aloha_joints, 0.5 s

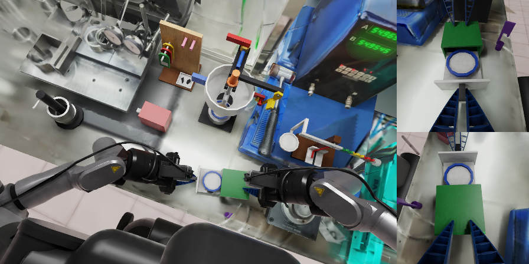R joints -73 -78 92 -115 70 -37 25, 277 -127 58, -9 52 -85, 98 19 1, 26. L joints -2 50 -32 -122 -103 -44 -36, 239 42 31, 16 -79 -59, -98 -20 0, 10. Camera 159 44 882, 26 3 -96, 33 -94 6
[-0.035, 0.878, -0.565, -2.128, -1.801, -0.764, -0.630, 0.10, -1.276, -1.357, 1.614, -2.006, 1.218, -0.651, 0.439, 0.26]

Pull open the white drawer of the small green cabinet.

[-0.019, 0.901, -0.550, -2.129, -1.765, -0.761, -0.602, 0.00, -1.273, -1.352, 1.619, -2.004, 1.224, -0.652, 0.440, 0.26]
